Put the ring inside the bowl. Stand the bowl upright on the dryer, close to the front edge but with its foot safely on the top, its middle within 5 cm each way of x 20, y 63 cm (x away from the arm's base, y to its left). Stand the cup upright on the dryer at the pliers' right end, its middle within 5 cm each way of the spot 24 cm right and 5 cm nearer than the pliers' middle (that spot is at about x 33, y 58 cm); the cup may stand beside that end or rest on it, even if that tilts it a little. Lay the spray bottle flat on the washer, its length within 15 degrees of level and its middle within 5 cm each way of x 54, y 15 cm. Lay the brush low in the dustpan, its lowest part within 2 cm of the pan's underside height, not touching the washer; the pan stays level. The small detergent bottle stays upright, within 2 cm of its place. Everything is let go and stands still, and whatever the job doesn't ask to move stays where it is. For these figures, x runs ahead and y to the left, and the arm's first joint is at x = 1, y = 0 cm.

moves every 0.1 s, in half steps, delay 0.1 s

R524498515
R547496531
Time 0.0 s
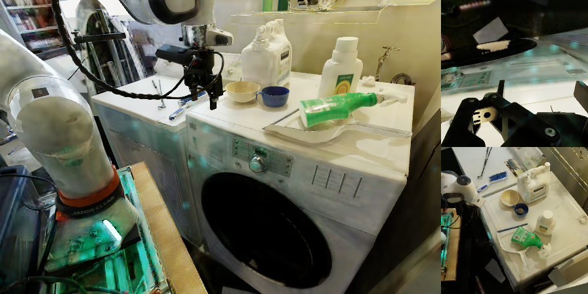C536 R483574402495600501432496574087e404461327

R571492546
R590492555
R600492556
R604494557
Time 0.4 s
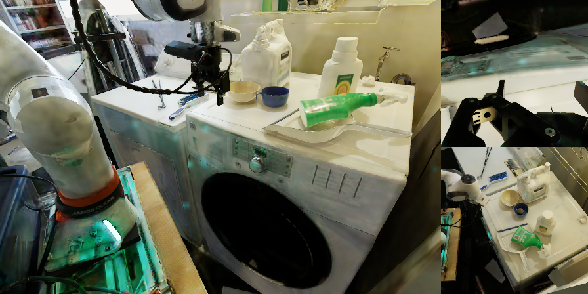C536 R490572407495600502433495574087e410460332

R606496558
R606496558
R604494557
R603494555
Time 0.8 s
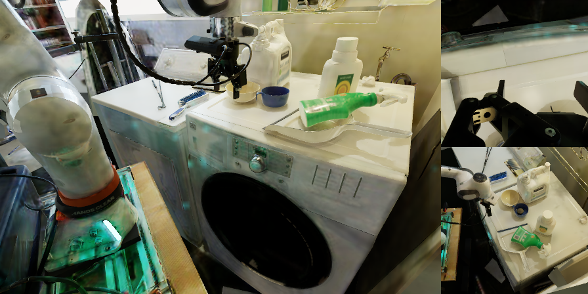C536 R503572415495600502434495575087e422459341

R601494554
R601494551496500502500
R600494550496512502494
R600496550494524500494
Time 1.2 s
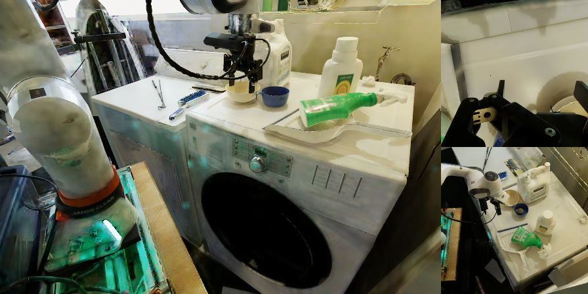C536 R516571424496600503434495575087e433461349

R598496552494534500490
R596498552493540499495
R594500553493542499491
R596500552493542499495
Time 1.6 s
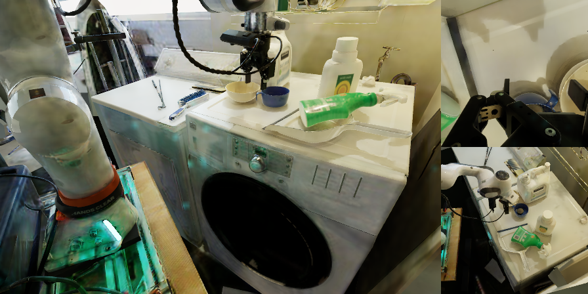C536 R529571432497600503446496584076e443465357

R597500553493544499491
R594500550493542499495
R572500539493532502500
R563500534493528502495
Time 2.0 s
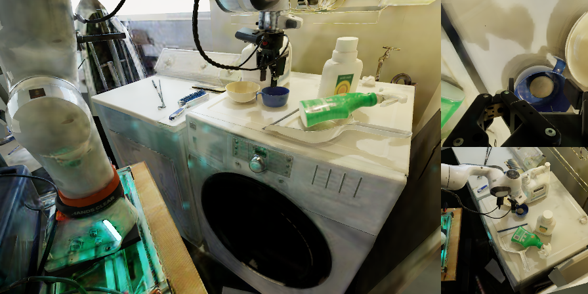C536 R541572439499600503464497593066e452470363

R556498530493526499495
R552494529493524499500
R546494524493522499500
R534494516493516499500
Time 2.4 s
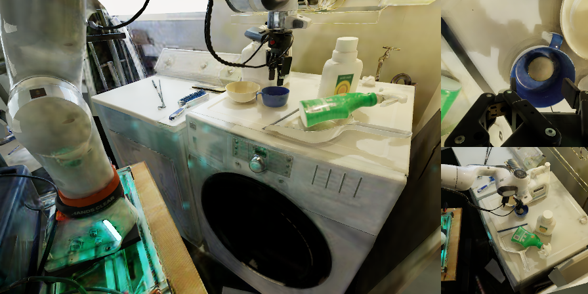C536 R548572444499600503476497597061e458475368

R529494512494514500500
R526494510494512500500
R525494508496512499500
R525494508496512499500
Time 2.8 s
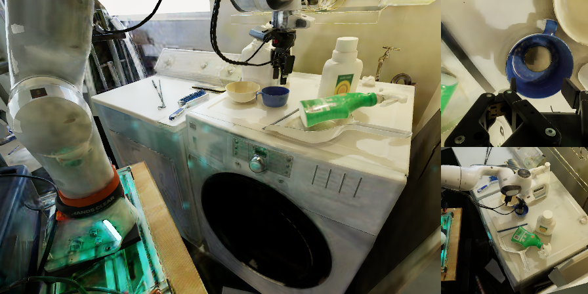C536 R552572446499600503481497598061e461478371

R522496508494512500500
R522496508494512500500
R517496507494510500500
R514494505494506500500
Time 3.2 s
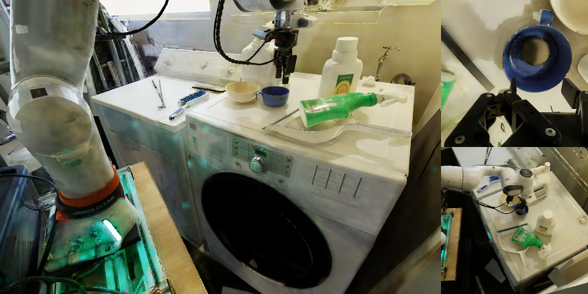C536 R555572447500600503485497599061e463480372

R510494501494504500500
R507494498494504500500
R505494497494504500500
R504494495496504499500
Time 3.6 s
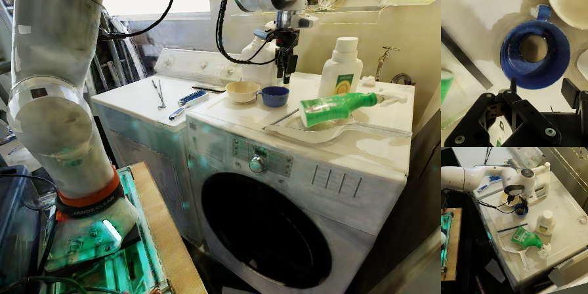C536 R556573448499600502486498599061e464481373

R503494497
R501496498
hold
hold
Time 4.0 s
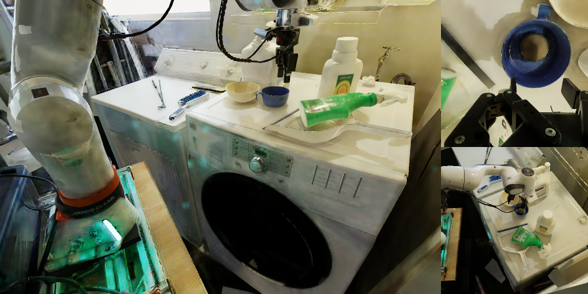C536 R556572448500600501488499599061e464481373

hold
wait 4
R490500499500514500494
R479502500500530500494
R469504499500544500500
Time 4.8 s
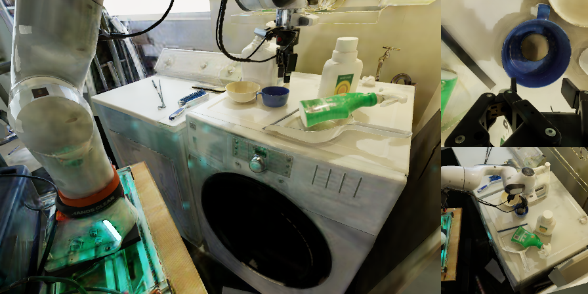C536 R556572448500600500492500600058e463482374

R457504497500550500500
R454508495500548500500
R455508490502546501500
R465520488503532500500
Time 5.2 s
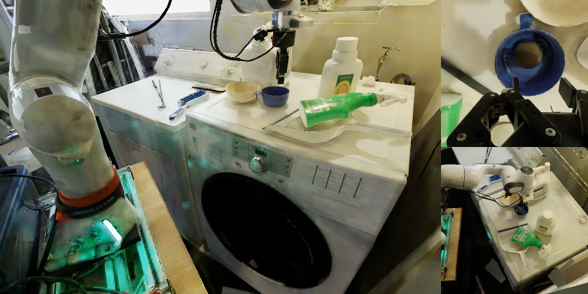C536 R553573449500600498515502599055e462481375

R474532488504518498500
R479542490506508500500
R482548490506504500500
R485550492506502500500
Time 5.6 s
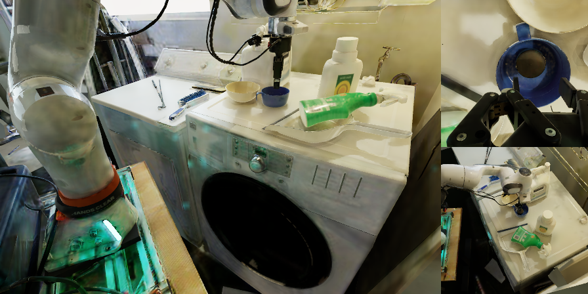C536 R550578448500600497525503597055e461481375

R489548498506502500500
R490540499506502500500
R493534502507502498500
R493530502507502498500
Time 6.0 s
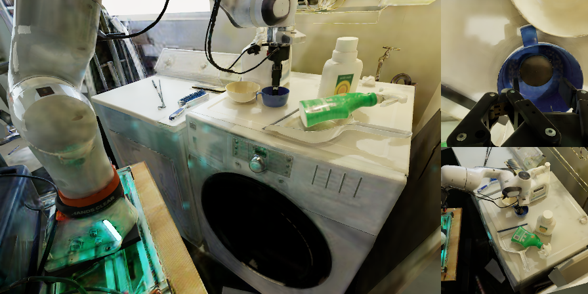C536 R549584447499600497525503597055e462481375

R493526502507502498500
R492526503506502500500
R492520503506502500500
R493522505506502500500
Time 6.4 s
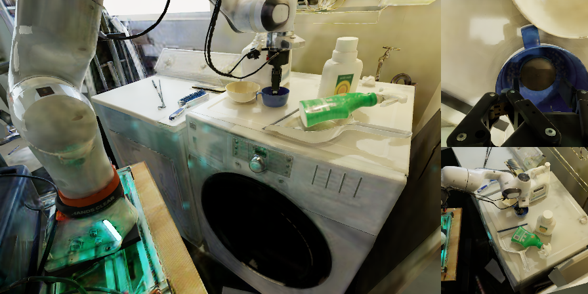C536 R549588447500600497525503597055e462482376

R495522503507502498500
R495520503507502498500
R493514502506502500500
R493510502506502500500
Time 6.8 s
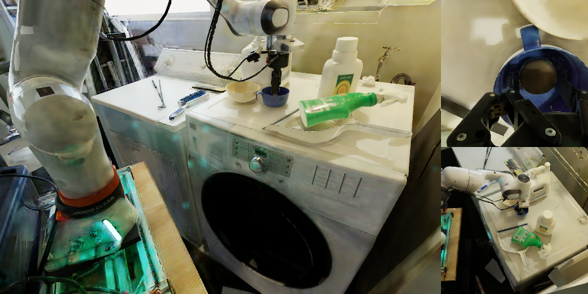C536 R549590447500600497525503597055e463483376

R493506502506502500500
R493504502506502500500
R493504502506502500500
R493504502506502500500
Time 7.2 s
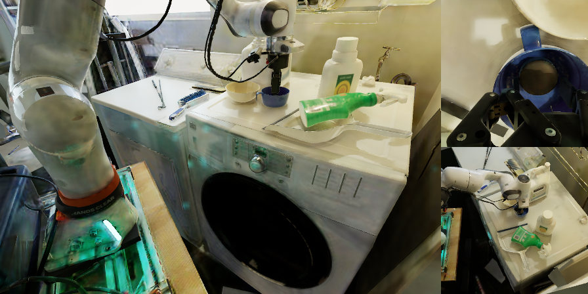C536 R550591447500600498525502597055e463483377

R492502501
R493498499
R491494498
R493492496
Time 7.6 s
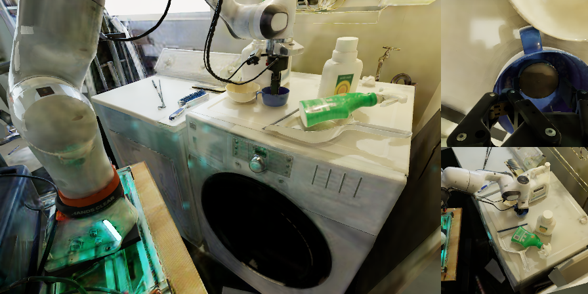C536 R549592448500600500526500596055e463483376

R494494498
R498496499
hold
hold
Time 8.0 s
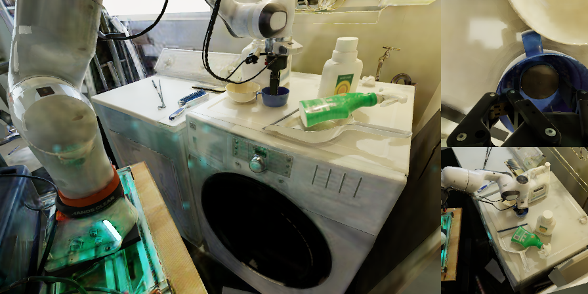C536 R548591448500600500526500596055e462482376

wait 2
R502506501
R502510501
R502510501
R502508501
R503506503
R503504503
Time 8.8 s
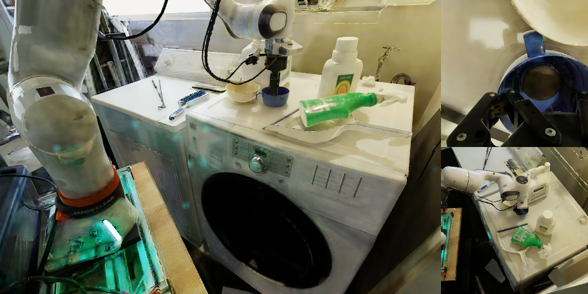C536 R548592447500600500527500596055e462482376

R503504503
R503504503
R503504503
R503504503
R503504503
R503502503
R503502503
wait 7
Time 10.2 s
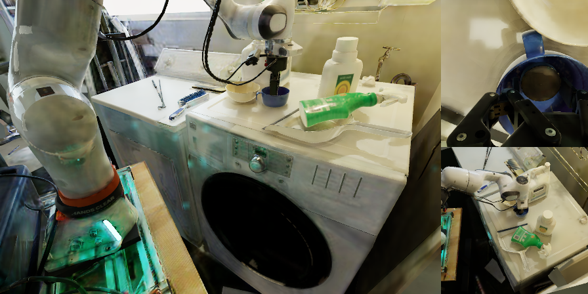C536 R548592448500600500526500597055e462482376

hold
hold
hold
R498498499500500500460
R498498499500500500460
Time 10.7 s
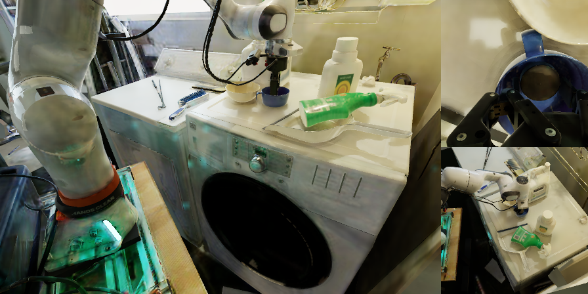C536 R549592448500600500526500597054e462482376

R498498499500500500460
R498498499500500500460
R498498499500500500460
R498498499500500500460
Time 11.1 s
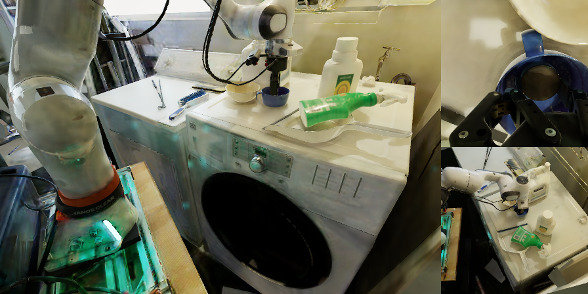C536 R549592448500600500526500597049e462482376

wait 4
R498470499
R498444499
R498414499
R494396495
R481390494499496502490
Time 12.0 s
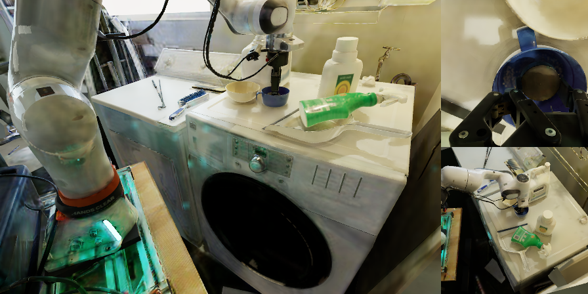C536 R550586449501600501526499597049e461481375

R470394495497494503490
R443424501497482503490
R421452508497470503490
R403478516496464502490
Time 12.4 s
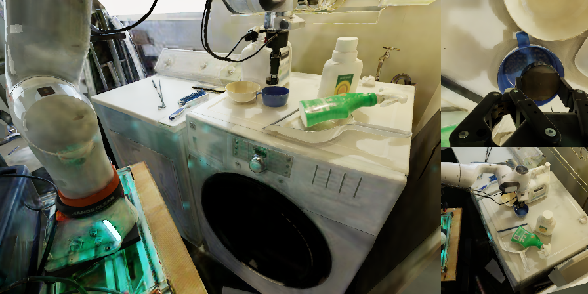C536 R547572450501600501521499598049e457477373

R392494517496464502490
R395502520496470499490
R401502522497478497490
R417514525497482495490
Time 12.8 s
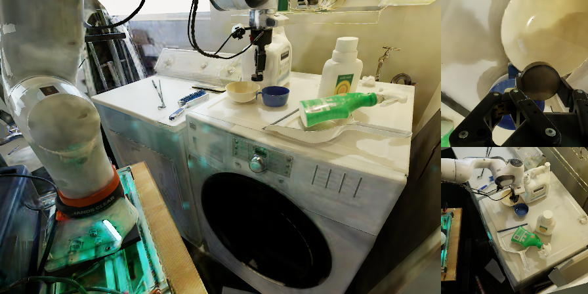C536 R532571457498600501504499600049e453474372

R427528526497486495490
R450548515498490493490
R472560502498496493490
R490562494498500493490
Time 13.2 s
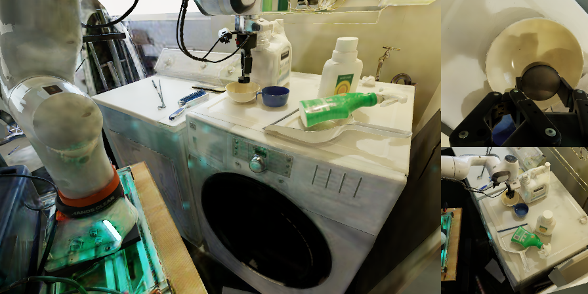C536 R521575463497600501497499600049e450473373

R499544492498502493490
R504538493498502493490
R504532493498502493490
R504530493498502493490
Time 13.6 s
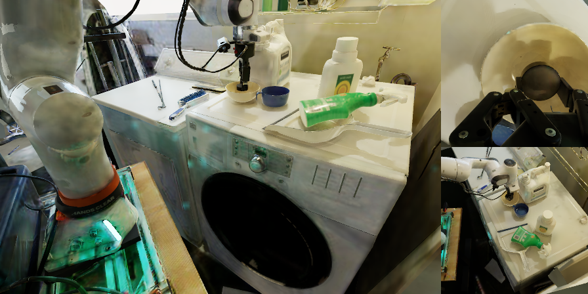C536 R520582462497600501496499600049e451474374

R502530494497502495490
R502528494497502495490
R504526495498502493490
R504524495498502493490
